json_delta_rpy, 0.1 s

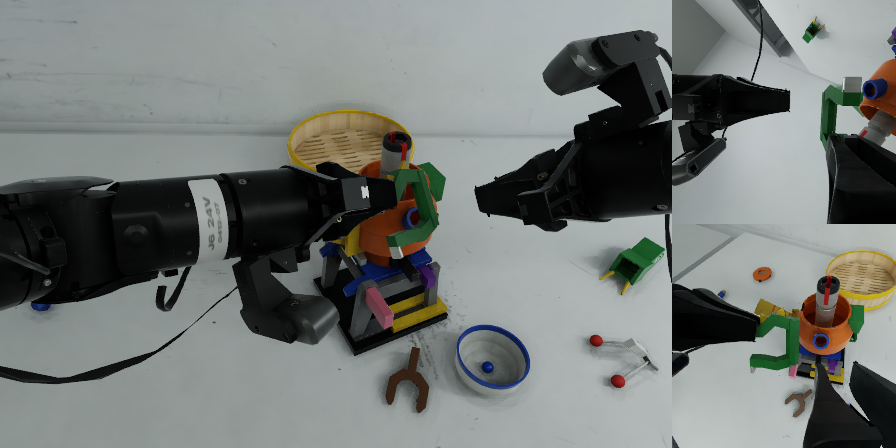R 323 -119 272, 55 57 -61, 63 -76 -15, 24. L 315 -17 270, 49 -84 -25, 57 52 -63, 11. Camera 14 19 515, 74 -1 -67, 0 -100 1

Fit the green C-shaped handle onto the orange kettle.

{"right": {"position": {"x": -8.3, "y": 6.6, "z": -0.3}, "rotation": {"roll": -0.4, "pitch": 1.8, "yaw": 0.5}, "grip": 0.25}, "left": {"position": {"x": -10.1, "y": 5.4, "z": -3.9}, "rotation": {"roll": 1.1, "pitch": -1.0, "yaw": -0.6}, "grip": 0.00}}
